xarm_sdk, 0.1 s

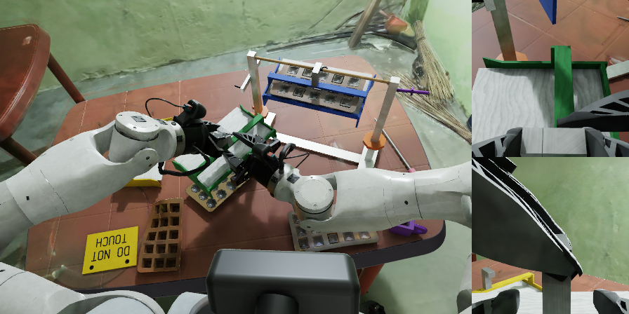R 458 136 210, 64 77 -3, 77 -64 0, 45. L 468 152 241, 59 -49 -64, -65 -76 -1, 33. Camera -4 -11 851, 54 17 -82, 9 -99 -14
right.set_servo_cartesian([457.9, 136.0, 210.0, 178.1, -88.3, 51.9])
right.set_gripper_position(462)
left.set_servo_cartesian([468.1, 151.9, 240.7, -179.3, -50.1, -41.0])
left.set_gripper_position(342)

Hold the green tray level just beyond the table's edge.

right.set_servo_cartesian([460.1, 137.8, 209.8, 177.0, -88.2, 53.1])
right.set_gripper_position(459)
left.set_servo_cartesian([467.9, 151.8, 240.8, -179.4, -50.1, -40.8])
left.set_gripper_position(0)
